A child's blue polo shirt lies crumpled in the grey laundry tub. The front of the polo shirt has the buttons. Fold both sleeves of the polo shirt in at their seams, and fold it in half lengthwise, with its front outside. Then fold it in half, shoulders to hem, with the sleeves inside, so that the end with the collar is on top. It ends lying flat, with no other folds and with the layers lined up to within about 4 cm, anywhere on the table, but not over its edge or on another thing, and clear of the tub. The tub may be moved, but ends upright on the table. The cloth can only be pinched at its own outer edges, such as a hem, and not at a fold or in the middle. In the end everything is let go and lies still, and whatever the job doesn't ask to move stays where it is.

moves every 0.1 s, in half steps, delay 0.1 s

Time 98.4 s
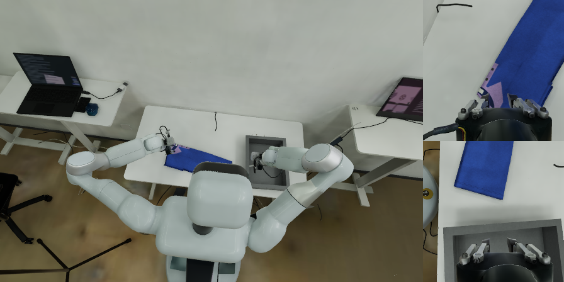C562 R571822384485595527516475596034e601673321 L446836417525591533526527407035e369726337

R571486519496498500500e529512474 L474506531493478495500
R569486520495496503500e535518473 L474506531490476494500e514490520
R565486520496498505500 L475504533491478496500e515484521
R559488518497500502500 L467502543491476496500
R552492514496498500500 L462506546490468494500
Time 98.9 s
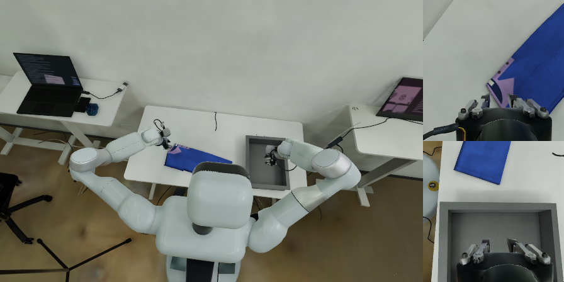C562 R587818388482596521513481597034e607675316 L440837425523593530546517413035e371725341

R533496509e524518486 L474504531494480497500
R513502502e525520483 L483512522492480498500e519488524
R496502500 L484518521488474495500e525486531
L480512521493482500500
L485516514493484500500
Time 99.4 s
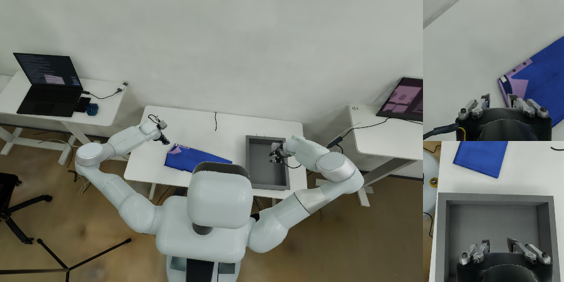C562 R593817390482596520512482598034e610677313 L434840432520594526565507424035e376725346

L496522505490484499500
Re511510491 L499522503493486500500e525486527
Re513510490 L499516503495488499500e525478527
L493510504495492503500
L496510505497492502500
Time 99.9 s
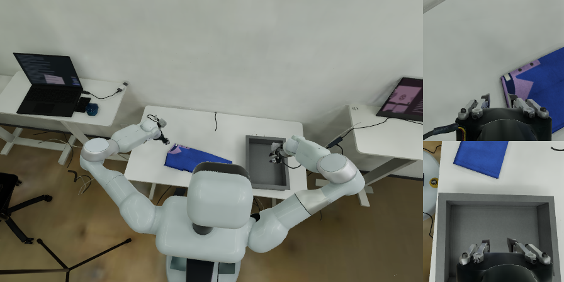C562 R593817390482596519512482598034e612678313 L433845433518596522574502433035e380723351

L501512502496492500500
L501516497493490500500e525482523
L503512501496492500500e529472525
L495504503
Re508506493 L494500501
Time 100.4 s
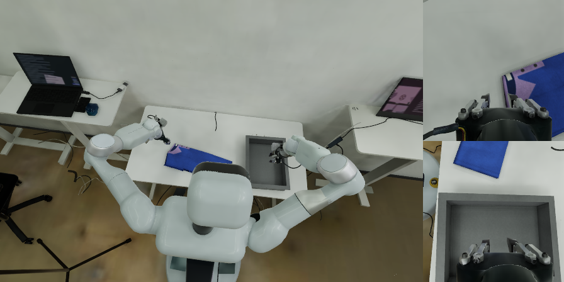C562 R593817390482596519512483598034e612679312 L433848433516597520579499438035e384721355

Re508506493
hold
hold
hold
L504508495499498498500
L507518491499496498500
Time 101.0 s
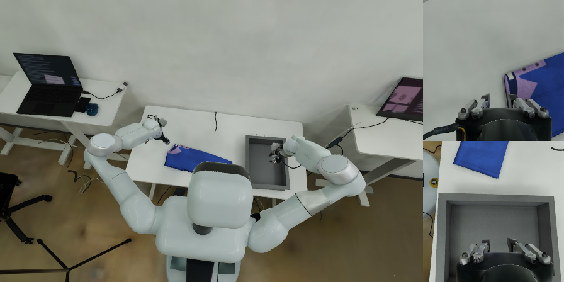C562 R593817390482596519512483598034e613679312 L433848433516597520579499439035e385720355

L509532483500492500500
L513536479500490500500e518496515
L511528480e523484519
L502522487499496503500
L503520489501494502500
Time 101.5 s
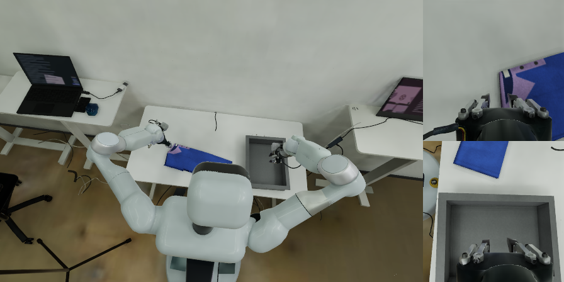C562 R593817390482596519512483598034e613679312 L435854430515596521583499444035e388721357

L507522484498496501500
L509518488e520490514
L508514493500496500500e523484516
L500510493
L499512491500498500500
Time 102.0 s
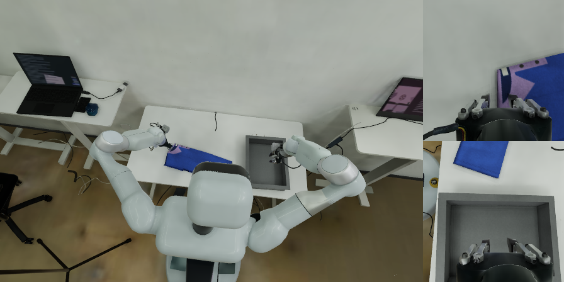C562 R593817390482596519512483598034e613679312 L436858428514597522586499448035e391720360

L504514491500496500500
L504514491e515494510
L506506494499500498485e515490510
L501500497498502501485
L497500499500500500490
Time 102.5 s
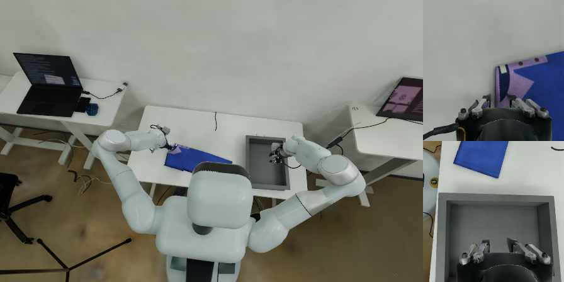C562 R593817390482596519512483598034e613679312 L436861427514597522586499450026e393720361

hold
hold
hold
hold
L499500498500500500479
L500500500500500500479
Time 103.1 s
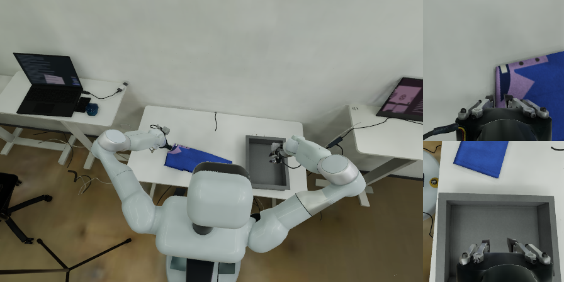C562 R593817390482596519512483598034e613679312 L436861427514596522586499450016e393719361

L500500500500500500489
L500500500500500500490
L500500500500500500490
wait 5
L503478501
L505458501500498500490
L522428501500494500490
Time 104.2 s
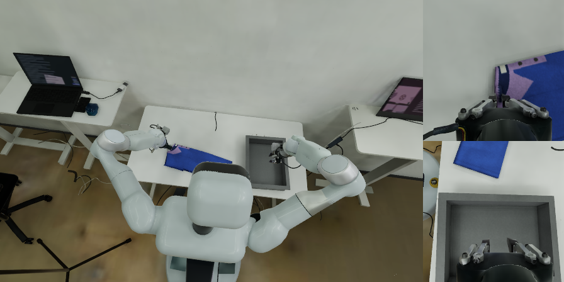C562 R593817390482596519512483598034e613679312 L436858426514597522587499450010e392717360

L535410496500492500490
L554404494501492497490
L561410485501492497490e510436494
L568416478499492498490e522436499
L568420478500492500490
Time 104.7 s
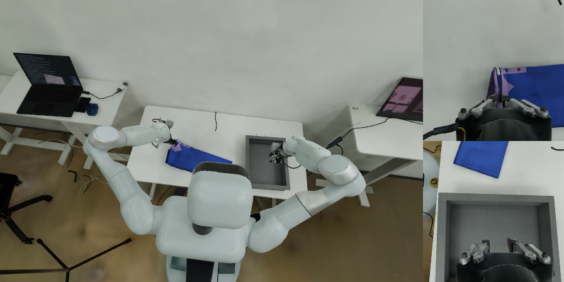C562 R593817390482596519512483598034e613679312 L446837424512597522591498458010e391705358

L576428476500490500490
L584432474502490499490
L585440476501492497490
L580450474499492498490e539466512
L575462477500494500490e541478515
